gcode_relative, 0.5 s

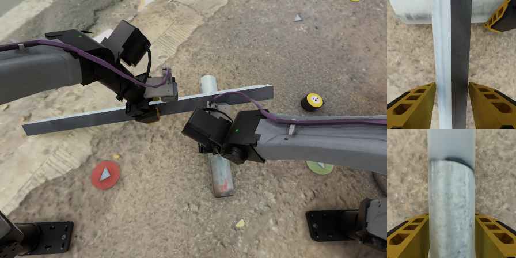R 241 -79 15, 41 2 -91, 5 -100 0, 55. L 320 89 73, 4 -40 -92, -100 -6 -2, 51. Camera 49 2 547, 39 -3 -92, -4 -100 2

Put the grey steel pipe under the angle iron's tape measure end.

T1 G91 G1 X-9.6 Y0.1 Z-9.3 A0.7 B3.5 C0.3 S21.4
T2 G91 G1 X-1.1 Y-0.5 Z-8.1 A1.2 B0.1 C-0.1 S15.7
